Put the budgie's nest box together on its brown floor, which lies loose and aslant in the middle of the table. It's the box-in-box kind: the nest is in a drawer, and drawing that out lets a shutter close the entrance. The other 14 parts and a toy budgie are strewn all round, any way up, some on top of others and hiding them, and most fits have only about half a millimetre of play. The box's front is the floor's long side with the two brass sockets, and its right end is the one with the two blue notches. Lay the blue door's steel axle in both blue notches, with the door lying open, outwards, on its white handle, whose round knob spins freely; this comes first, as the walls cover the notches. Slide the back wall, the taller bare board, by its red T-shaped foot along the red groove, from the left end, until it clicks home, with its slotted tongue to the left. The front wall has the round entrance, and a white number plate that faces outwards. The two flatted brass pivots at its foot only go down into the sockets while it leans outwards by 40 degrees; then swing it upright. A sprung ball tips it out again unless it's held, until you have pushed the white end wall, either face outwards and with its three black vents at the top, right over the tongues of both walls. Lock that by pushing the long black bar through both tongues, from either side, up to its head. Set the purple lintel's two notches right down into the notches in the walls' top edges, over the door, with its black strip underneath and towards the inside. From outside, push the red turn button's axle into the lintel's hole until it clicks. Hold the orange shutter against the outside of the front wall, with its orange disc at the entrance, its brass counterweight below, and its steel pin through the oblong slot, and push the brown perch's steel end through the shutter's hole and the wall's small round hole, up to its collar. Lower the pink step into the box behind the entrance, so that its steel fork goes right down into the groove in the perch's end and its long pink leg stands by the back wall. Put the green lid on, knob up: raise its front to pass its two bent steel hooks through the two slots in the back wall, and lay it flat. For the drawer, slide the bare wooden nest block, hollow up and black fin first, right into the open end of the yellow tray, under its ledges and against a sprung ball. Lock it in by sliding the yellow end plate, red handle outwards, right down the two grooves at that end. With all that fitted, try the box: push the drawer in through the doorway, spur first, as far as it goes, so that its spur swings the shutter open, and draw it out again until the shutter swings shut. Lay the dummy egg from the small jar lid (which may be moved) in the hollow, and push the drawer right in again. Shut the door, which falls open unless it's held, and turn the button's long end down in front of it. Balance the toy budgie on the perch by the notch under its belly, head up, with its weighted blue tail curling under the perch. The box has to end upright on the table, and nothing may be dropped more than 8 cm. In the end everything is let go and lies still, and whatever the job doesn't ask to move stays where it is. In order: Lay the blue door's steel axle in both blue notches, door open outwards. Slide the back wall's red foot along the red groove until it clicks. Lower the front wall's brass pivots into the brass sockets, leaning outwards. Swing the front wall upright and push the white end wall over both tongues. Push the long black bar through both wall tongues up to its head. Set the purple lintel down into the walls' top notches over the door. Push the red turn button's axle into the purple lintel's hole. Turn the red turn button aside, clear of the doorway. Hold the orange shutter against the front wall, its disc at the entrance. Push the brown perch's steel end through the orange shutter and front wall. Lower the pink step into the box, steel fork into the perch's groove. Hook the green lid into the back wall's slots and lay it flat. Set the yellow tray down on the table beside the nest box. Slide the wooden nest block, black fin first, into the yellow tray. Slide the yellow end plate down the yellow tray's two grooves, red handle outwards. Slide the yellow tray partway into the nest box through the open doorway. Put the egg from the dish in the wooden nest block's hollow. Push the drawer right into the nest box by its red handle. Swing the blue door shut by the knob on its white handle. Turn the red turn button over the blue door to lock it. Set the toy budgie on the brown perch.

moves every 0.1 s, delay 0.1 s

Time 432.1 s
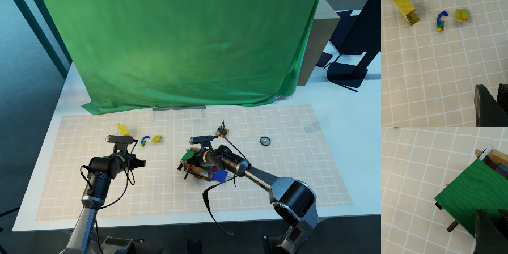C556 R503726359463585537591526531014 L444697345505584555600500491016

R498500498
R497500498
R497500499
R496500499
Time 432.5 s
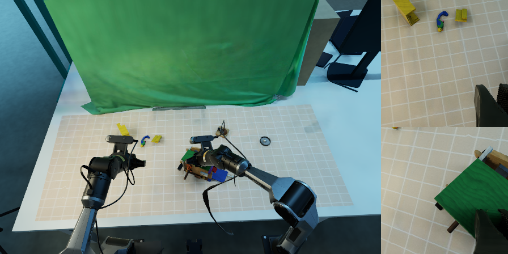C556 R503726359463585537592527530014 L444697345505584555600500491016

R496500500
R497500500
R499499499
R500500498
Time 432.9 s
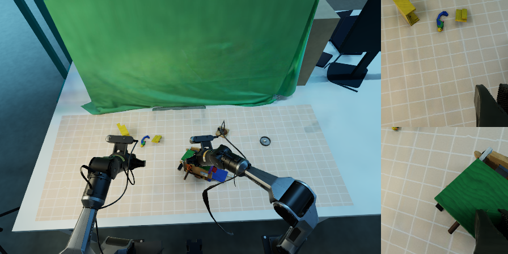C556 R503726359463585537592527529014 L444697345505584555600500491016

R501500498
R502500498
R503500497
R502500498
R501500498
R500500498
R498501498
R497501499
R497500499
R496500499
R496500500
R497500500
R499499500
R500500500
R501500501
hold
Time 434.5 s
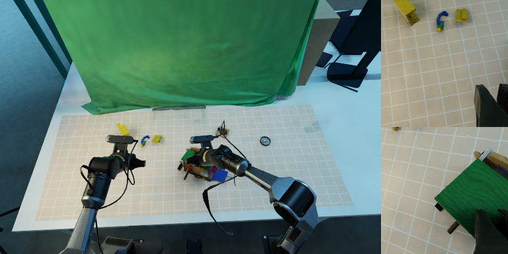C556 R503726359463585537592527529014 L444697345505584555600500491016

hold
hold
hold
R501500501
R502501503
